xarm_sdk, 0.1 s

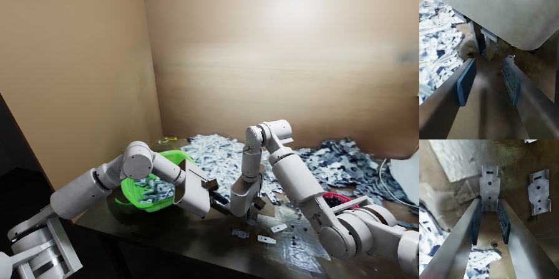R 494 -108 12, 0 0 -100, -81 58 0, 19. L 480 -36 84, 6 -71 -71, -100 -8 -1, 32. Base. Camera 51 6 590, 86 0 -52, -1 -100 -2
right.set_servo_cartesian([493.9, -107.8, 12.0, -179.8, -0.1, -125.7])
right.set_gripper_position(171)
left.set_servo_cartesian([479.9, -35.9, 84.5, -179.6, -45.1, -85.8])
left.set_gripper_position(290)
base.move(0.0, 0.0, 0.0)

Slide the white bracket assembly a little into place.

right.set_servo_cartesian([493.3, -107.8, 14.4, -179.8, -0.2, -124.3])
right.set_gripper_position(121)
left.set_servo_cartesian([479.8, -36.0, 84.6, -179.6, -45.1, -85.8])
base.move(0.0, 0.1, 0.0)
